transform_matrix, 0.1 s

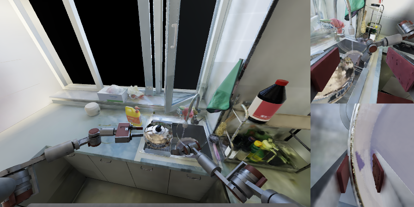R 582 -182 50, 39 10 -92, 7 -99 -8, 24. L 513 115 477, 14 -98 -17, -97 -17 17, 62. Base. Camera 55 0 1034, 82 2 -58, 1 -100 -3
right matrix: 0.920 0.067 0.387 0.582 0.032 -0.995 0.096 -0.182 0.391 -0.076 -0.917 0.050; gripper: 0.024
left matrix: 0.197 -0.970 0.140 0.513 -0.141 -0.170 -0.975 0.115 0.970 0.172 -0.171 0.477; gripper: 0.062
base: 0.000 0.000 0.000

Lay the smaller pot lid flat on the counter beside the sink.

right matrix: 0.905 0.028 0.424 0.584 -0.017 -0.995 0.102 -0.184 0.425 -0.099 -0.900 0.061; gripper: 0.000
left matrix: 0.197 -0.970 0.141 0.514 -0.139 -0.171 -0.975 0.116 0.970 0.173 -0.169 0.479
